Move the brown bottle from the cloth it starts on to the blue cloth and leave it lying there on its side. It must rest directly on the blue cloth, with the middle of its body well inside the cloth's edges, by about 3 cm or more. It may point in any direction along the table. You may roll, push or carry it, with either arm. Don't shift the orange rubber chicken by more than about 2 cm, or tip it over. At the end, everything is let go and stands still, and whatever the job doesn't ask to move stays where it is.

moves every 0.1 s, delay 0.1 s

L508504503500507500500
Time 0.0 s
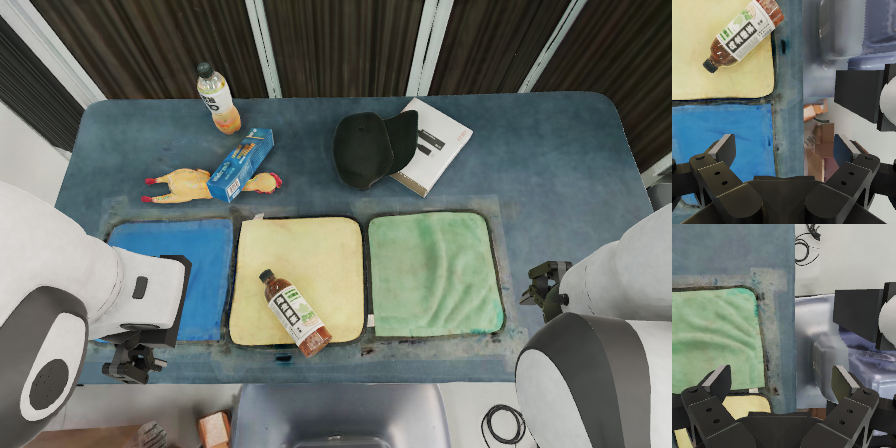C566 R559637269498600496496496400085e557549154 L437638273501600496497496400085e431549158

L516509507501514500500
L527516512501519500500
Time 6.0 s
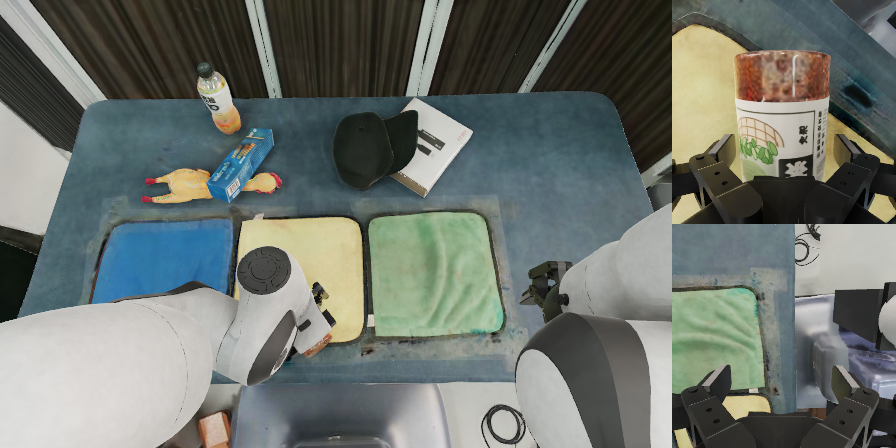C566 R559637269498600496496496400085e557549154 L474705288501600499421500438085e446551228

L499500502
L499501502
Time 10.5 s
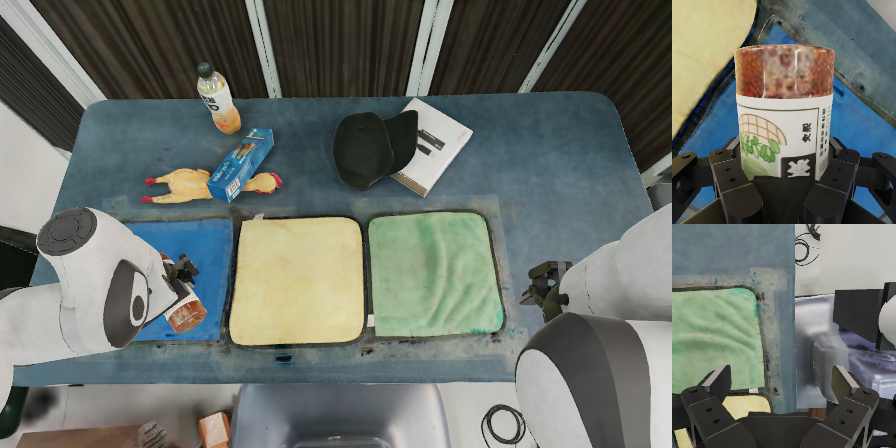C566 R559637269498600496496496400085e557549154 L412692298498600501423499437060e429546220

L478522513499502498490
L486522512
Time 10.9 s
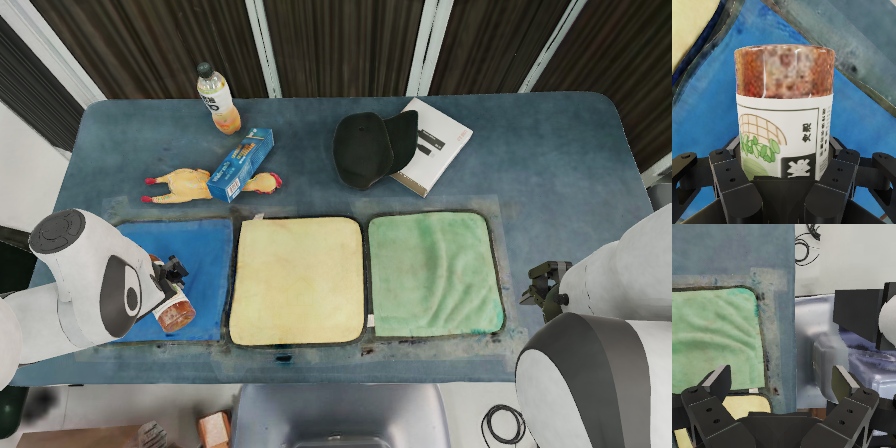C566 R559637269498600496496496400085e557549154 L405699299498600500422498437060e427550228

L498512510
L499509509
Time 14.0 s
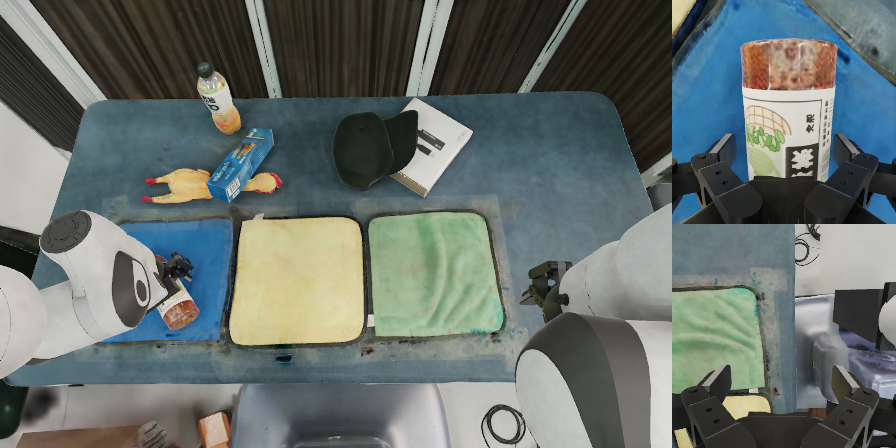C566 R559637269498600496496496400085e557549154 L405704303500600501422501438084e426553234

L500505496
L500505496
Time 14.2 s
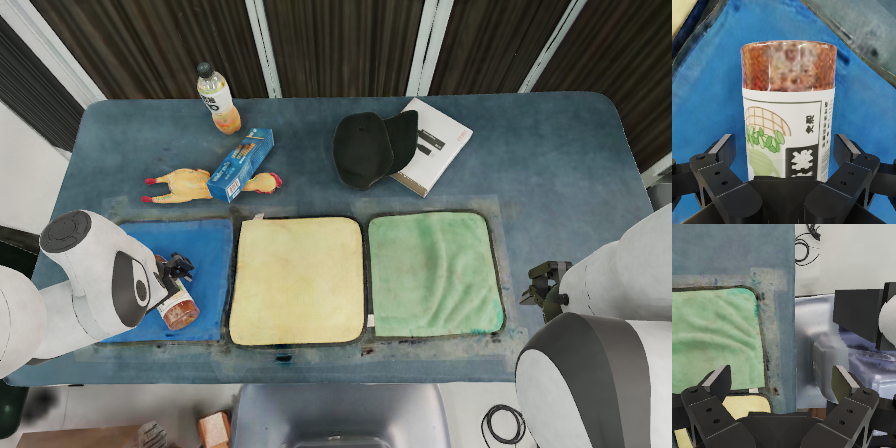C566 R559637269498600496496496400085e557549154 L405704303500600501422501438085e426553234

L499505497
L499504497
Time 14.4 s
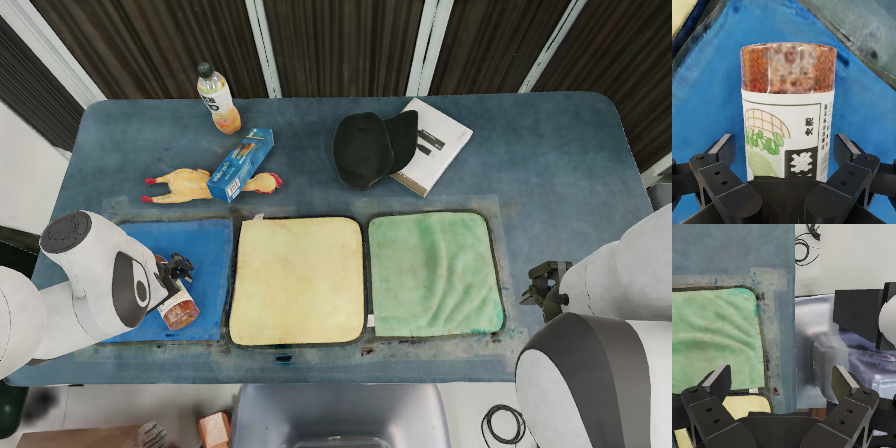C566 R559637269498600496496496400085e557549154 L405704302500600500422500437085e426553234

L499503499
L499502500
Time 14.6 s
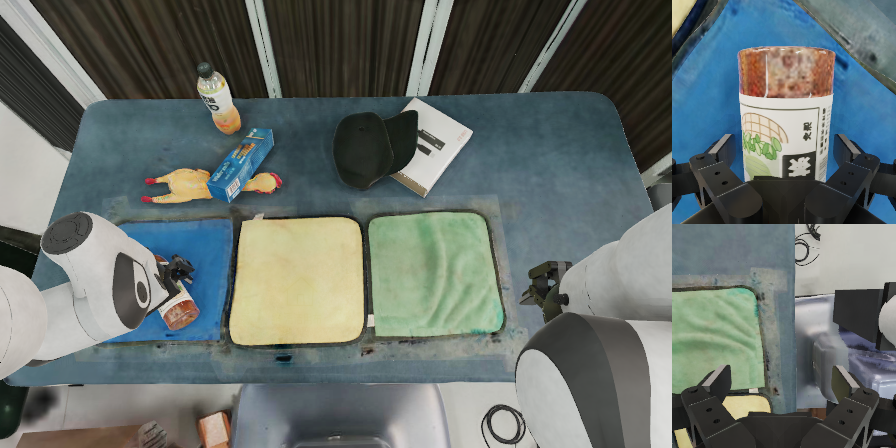C566 R559637269498600496496496400085e557549154 L405705302501600499422500437085e426553235

hold
L499489502
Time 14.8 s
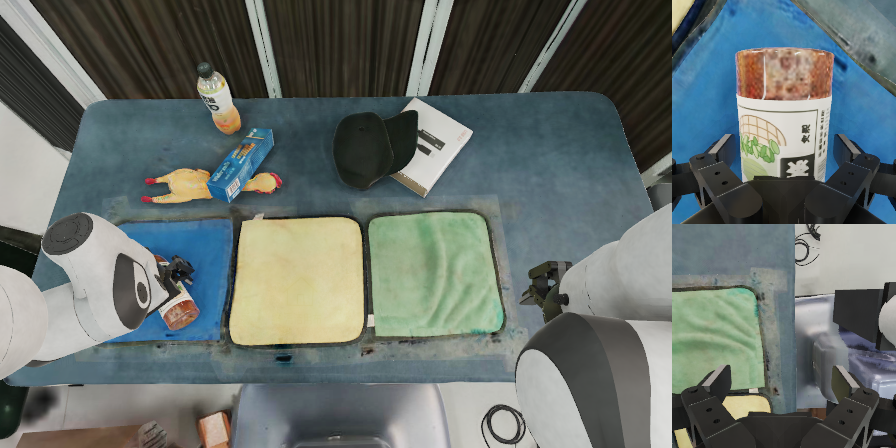C566 R559637269498600496496496400085e557549154 L405705301501600499422500437085e426553235

L500478502
L500457502
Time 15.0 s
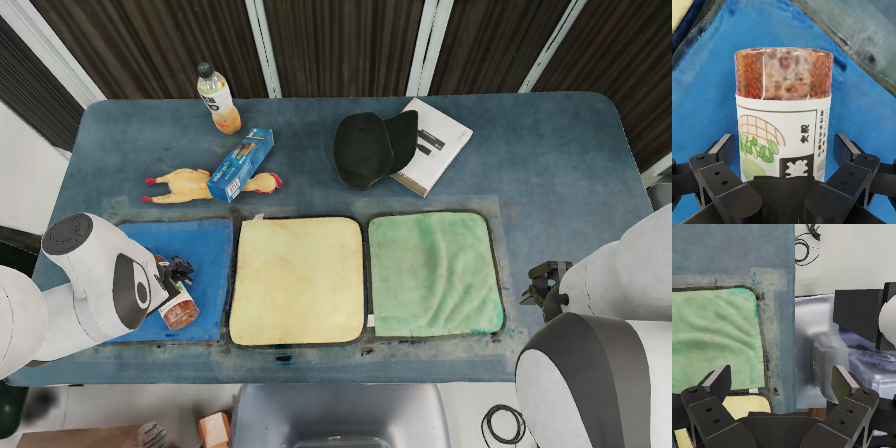C566 R559637269498600496496496400085e557549154 L404705301500600499422500437085e426553234

L501438501
L502421499
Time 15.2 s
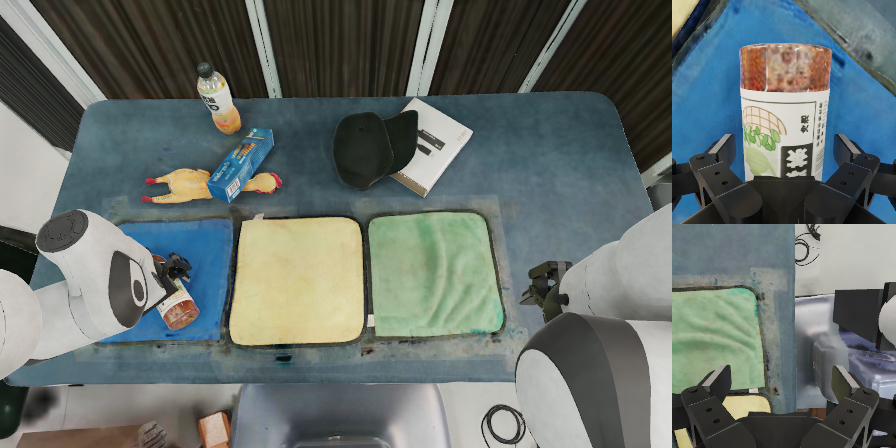C566 R559637269498600496496496400085e557549154 L404701302500600500423500437085e427552232

L501411497
L501431495
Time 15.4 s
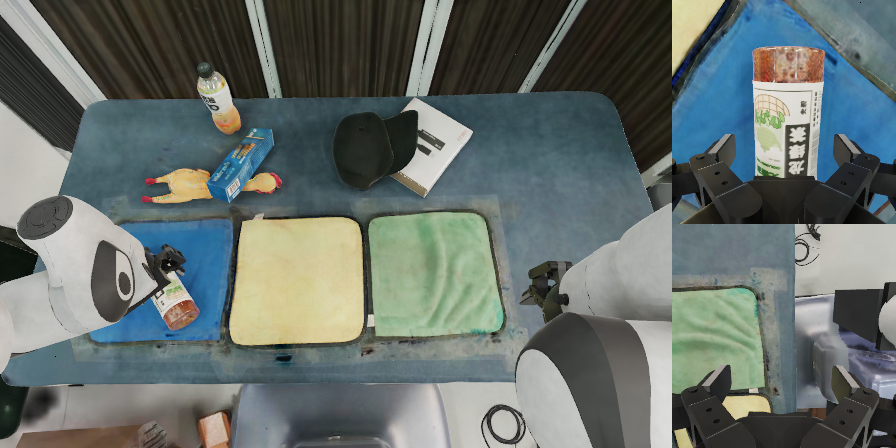C566 R559637269498600496496496400085e557549154 L404692303501600500423500437085e427548224

L500455494
L500479493
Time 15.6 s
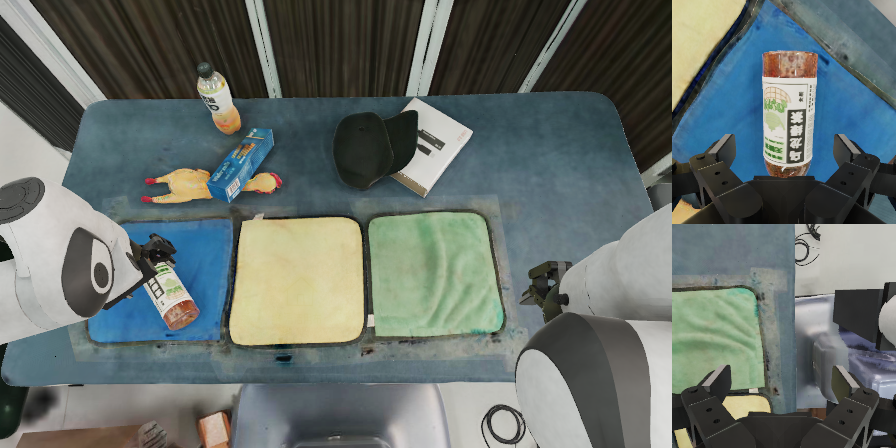C566 R559637269498600496496496400085e557549154 L405681304501600501423502437085e428545215

L500495492
L500501492498502501500
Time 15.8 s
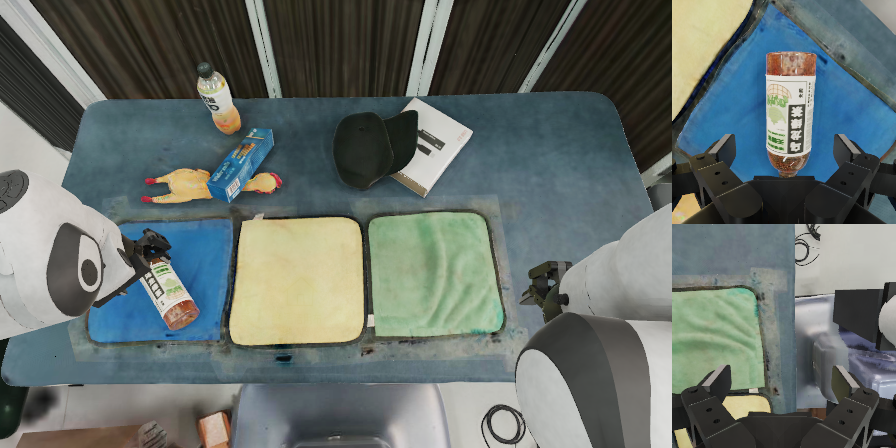C566 R559637269498600496496496400085e557549154 L405677303501600502423502437085e428544212

L500500495
L499498498
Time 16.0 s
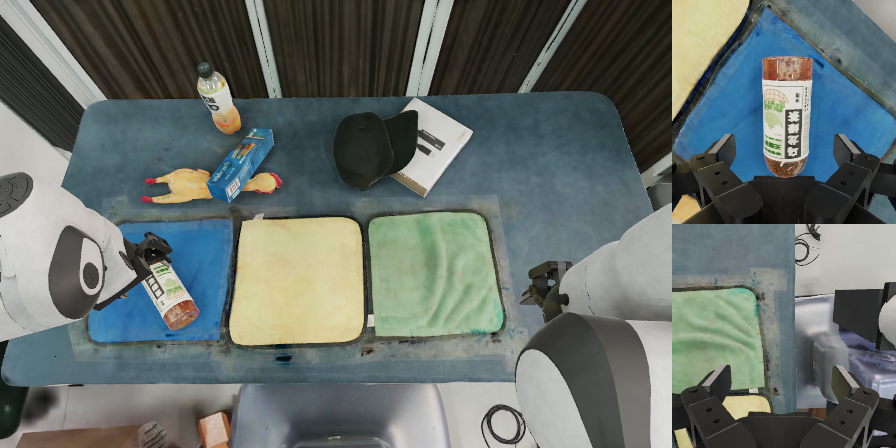C566 R559637269498600496496496400085e557549154 L405678302501600500422501437085e428544212

L499496500
L499496501
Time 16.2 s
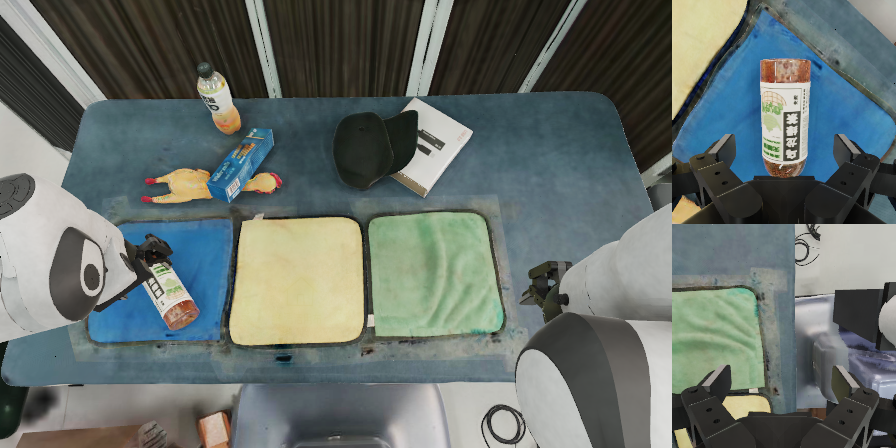C566 R559637269498600496496496400085e557549154 L405678302501600500422500438085e428544212

L500496501
L500497501
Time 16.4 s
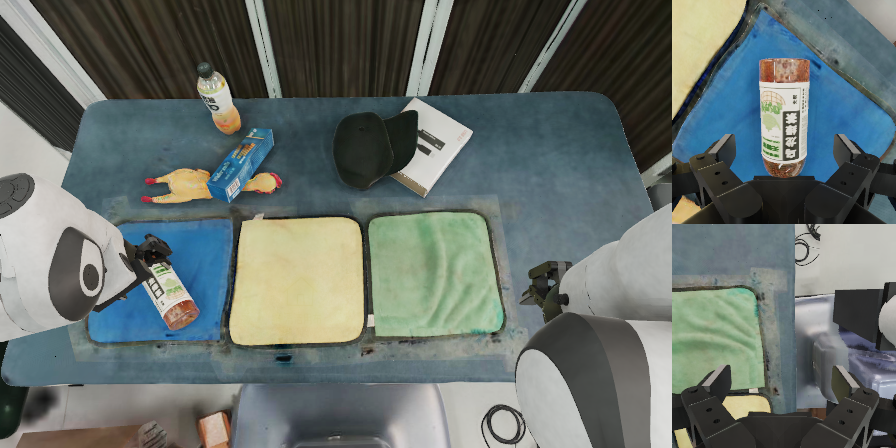C566 R559637269498600496496496400085e557549154 L405678302500600500422500438085e428544212

L500498501
hold
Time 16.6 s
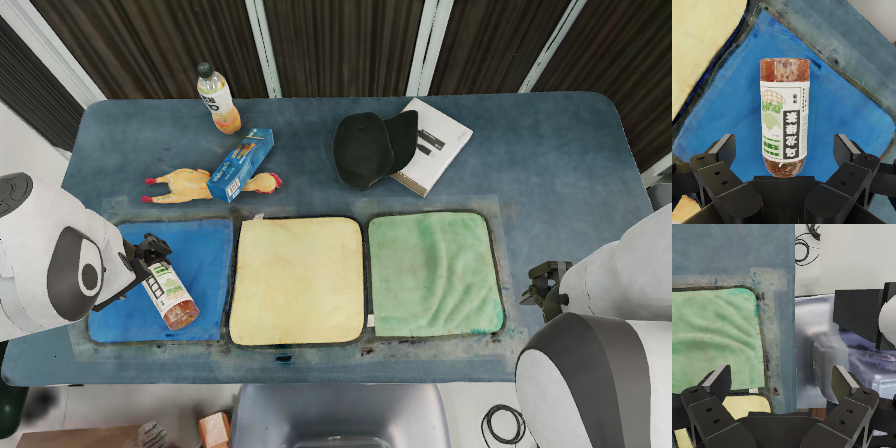C566 R559637269498600496496496400085e557549154 L405677302500600500422500438085e428544211

hold
hold
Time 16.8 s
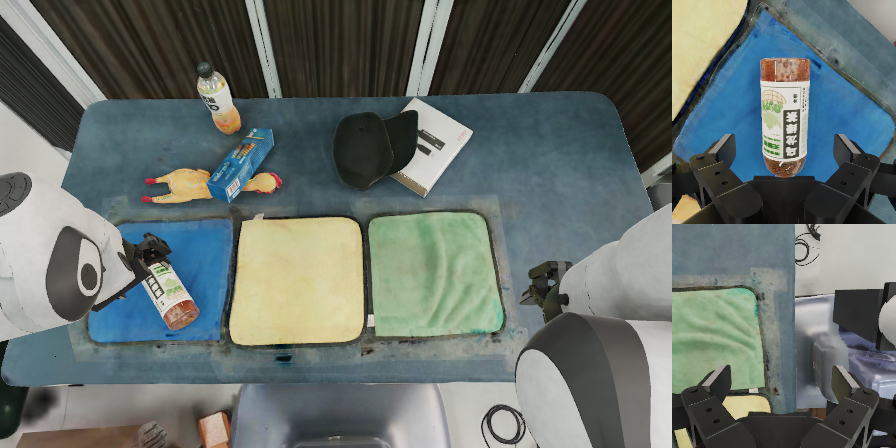C566 R559637269498600496496496400085e557549154 L405677302500600500422501438085e428544211

hold
hold
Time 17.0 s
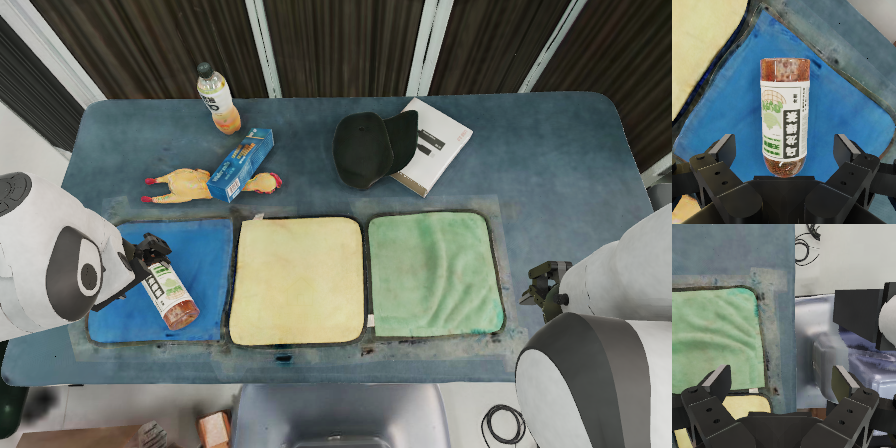C566 R559637269498600496496496400085e557549154 L405677302500600500422501438085e428544211

hold
hold
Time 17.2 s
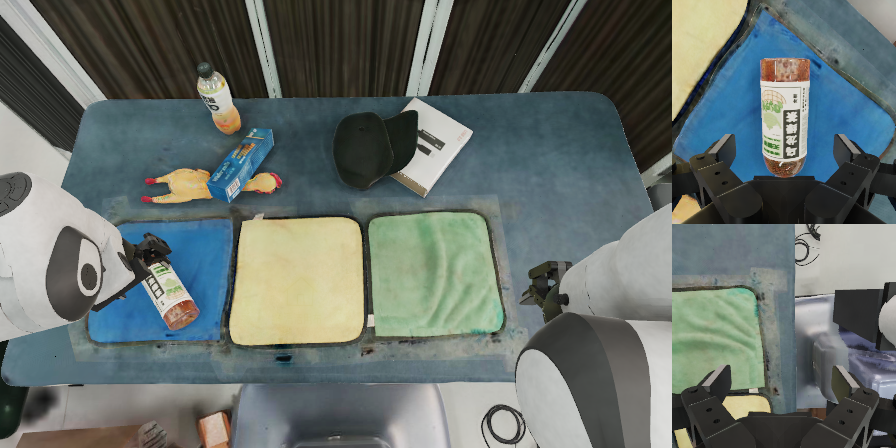C566 R559637269498600496496496400085e557549154 L405677302500600500422501438085e428544211

hold
hold
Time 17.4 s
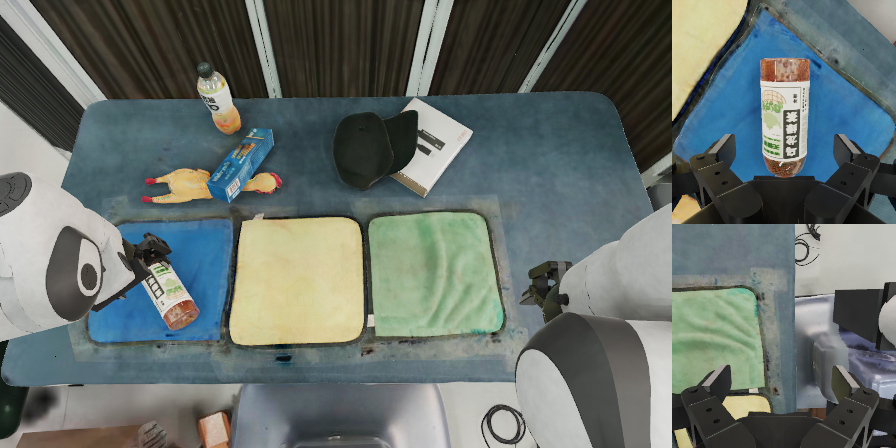C566 R559637269498600496496496400085e557549154 L405677302500600500422501438085e428544211

hold
hold
